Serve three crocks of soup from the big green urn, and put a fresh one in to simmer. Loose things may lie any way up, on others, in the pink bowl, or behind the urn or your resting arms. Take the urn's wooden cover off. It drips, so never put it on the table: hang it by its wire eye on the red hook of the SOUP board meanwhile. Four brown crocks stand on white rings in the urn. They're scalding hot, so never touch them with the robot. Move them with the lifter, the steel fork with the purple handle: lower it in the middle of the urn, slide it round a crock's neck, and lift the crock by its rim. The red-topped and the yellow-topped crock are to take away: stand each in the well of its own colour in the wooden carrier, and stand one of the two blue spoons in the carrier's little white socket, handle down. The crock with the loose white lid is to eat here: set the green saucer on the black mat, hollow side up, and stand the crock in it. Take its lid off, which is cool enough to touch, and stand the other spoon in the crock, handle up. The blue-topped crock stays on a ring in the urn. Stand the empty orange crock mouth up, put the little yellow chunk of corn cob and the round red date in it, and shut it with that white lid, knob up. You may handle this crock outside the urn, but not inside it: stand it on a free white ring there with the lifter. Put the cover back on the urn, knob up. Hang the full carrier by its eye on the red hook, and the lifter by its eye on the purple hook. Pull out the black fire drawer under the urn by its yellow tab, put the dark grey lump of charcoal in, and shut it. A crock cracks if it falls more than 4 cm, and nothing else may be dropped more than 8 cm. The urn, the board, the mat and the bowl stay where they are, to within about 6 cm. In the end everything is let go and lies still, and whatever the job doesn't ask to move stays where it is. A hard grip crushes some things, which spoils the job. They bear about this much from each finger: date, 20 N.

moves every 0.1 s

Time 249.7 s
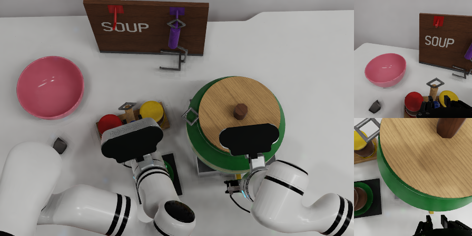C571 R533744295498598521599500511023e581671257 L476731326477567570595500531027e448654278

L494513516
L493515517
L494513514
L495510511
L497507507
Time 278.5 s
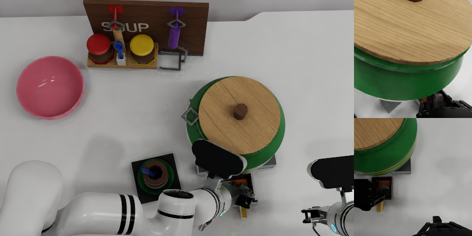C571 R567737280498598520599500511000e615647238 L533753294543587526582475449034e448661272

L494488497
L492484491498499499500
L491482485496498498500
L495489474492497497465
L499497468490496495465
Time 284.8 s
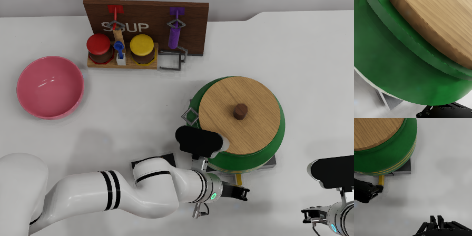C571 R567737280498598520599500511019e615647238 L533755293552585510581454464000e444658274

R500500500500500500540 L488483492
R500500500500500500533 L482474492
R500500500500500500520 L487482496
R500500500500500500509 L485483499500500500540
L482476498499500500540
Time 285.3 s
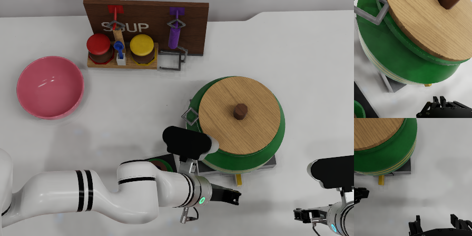C571 R567737280498598520599500511061e615647238 L527744290553584510581453464018e433655276

L480473499500499501540
L477475499500500501533e474491499
L475475499500501500520e471490497
L472476500499499500509
L471478500
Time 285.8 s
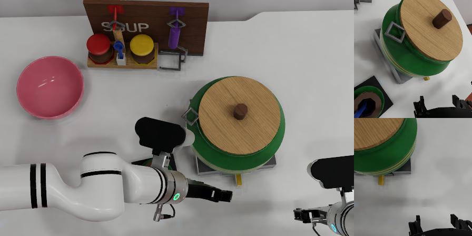C571 R567737280498598520599500511061e615647238 L516730290553584510581453464060e420647276

L469480500
L468481500
L467483500
L466485500e470484486
L466486500e470485483
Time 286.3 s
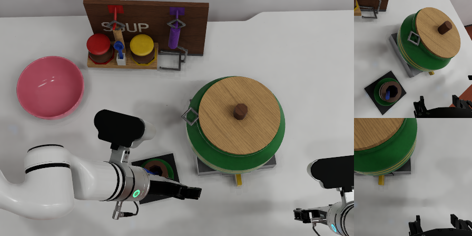C571 R567737280498598520599500511061e615647238 L500720290553584510581453463060e405637271

L464489499
L463490499
L463490499
L464492499
L463494499
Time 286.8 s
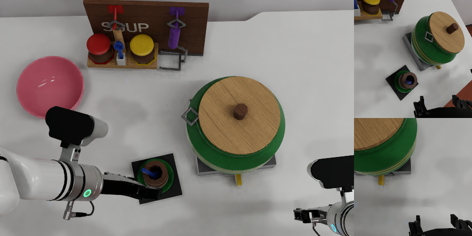C571 R567737280498598520599500511061e615647238 L482715289553584509580454463060e392627260

L463494499
L462496500
L461498500
L462498499499497501500
L476500498498497501500
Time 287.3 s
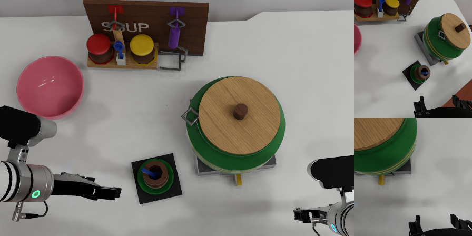C571 R567737280498598520599500511061e615647238 L465712288552585510581454464060e385619248

L480501498
L480500499
L478501499
L483501498
L486501498
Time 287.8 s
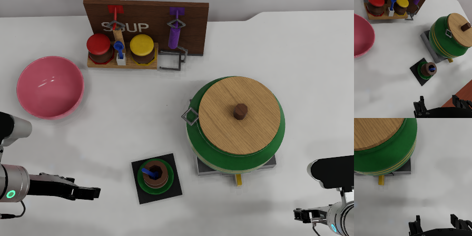C571 R567737280498598520599500511061e615647238 L456712288552585510581454464060e383618242

L489501498
L491501498
L492501498
L492501498
L492501498
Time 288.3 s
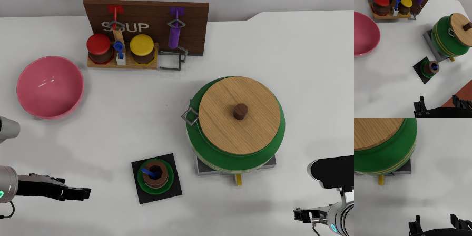C571 R567737280498598520599500511061e615647238 L452712288552585510581454464060e382617240

L491501498
L494501499
L497501498
L500501498
L500501498
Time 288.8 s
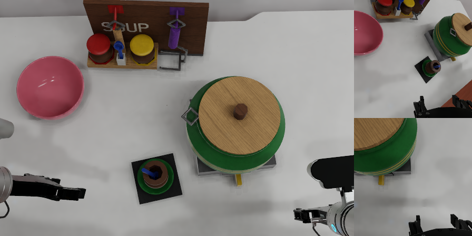C571 R567737280498598520599500511061e615647238 L450712288552585510582454465060e382617239

L500501498
L500501498
L500501498
hold
hold
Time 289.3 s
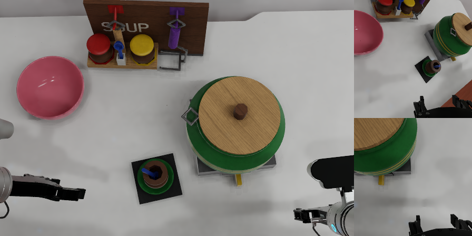C571 R567737280498598520599500511061e615647238 L450712288552585510582454465060e382617239

hold
hold
hold
hold
hold
